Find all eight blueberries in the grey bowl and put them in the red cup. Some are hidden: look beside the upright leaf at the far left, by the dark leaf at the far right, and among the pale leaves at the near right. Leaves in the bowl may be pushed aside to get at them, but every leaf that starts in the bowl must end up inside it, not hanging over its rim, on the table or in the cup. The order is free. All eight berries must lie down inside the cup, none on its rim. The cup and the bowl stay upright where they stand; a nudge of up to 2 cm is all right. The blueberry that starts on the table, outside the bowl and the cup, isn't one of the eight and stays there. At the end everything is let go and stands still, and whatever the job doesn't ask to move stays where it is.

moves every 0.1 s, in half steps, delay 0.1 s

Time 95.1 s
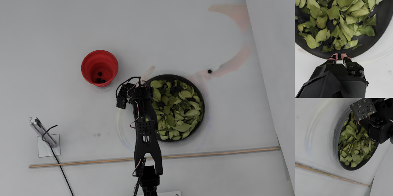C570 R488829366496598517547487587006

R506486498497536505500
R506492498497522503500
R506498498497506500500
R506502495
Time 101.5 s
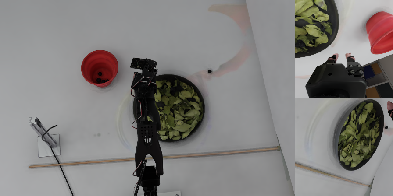C570 R492817384497580561592526470017

R552522492496524501500
R561524494497530503500
R570524492495534504500
R561514494500530503500
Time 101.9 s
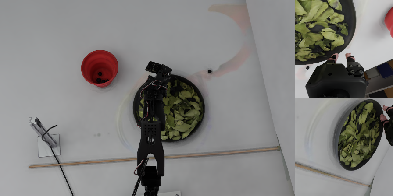C570 R503822383507582557583527452017

R543508497500520503500
R536512493497518503500
R533506495500518503500
R532508494498516501500
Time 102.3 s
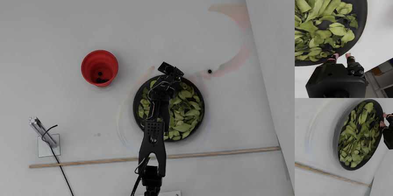C570 R510824383513582556574529440017

R520504496497510500500
R514510495
R512514495
R513518494
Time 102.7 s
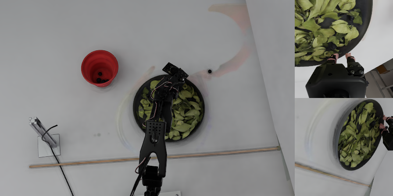C570 R513825382515582555571530436017

R513516497
R513514497
R510510496
R509504498
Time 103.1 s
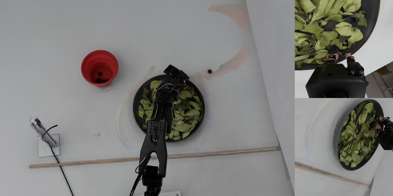C570 R514828382516582554571529435017

R509500498
R509500498
R507502496
R506500498
R509500498
R510502496
R509500498
R507502496
R507502496
R506500498
R507502496
R509500498
R506500498
R506502498
R506500498
R512506495499502498500
